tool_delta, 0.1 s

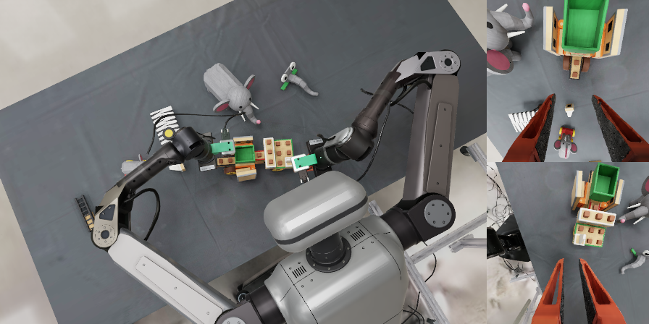R 186 1052 215, -33 94 -1, -23 -7 97, 21. L -103 1111 256, 16 98 10, 17 7 -98, 52. Camera 1281, 0 98 21, 100 0 0

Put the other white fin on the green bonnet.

R500500500500500500499 L485500502500500498499
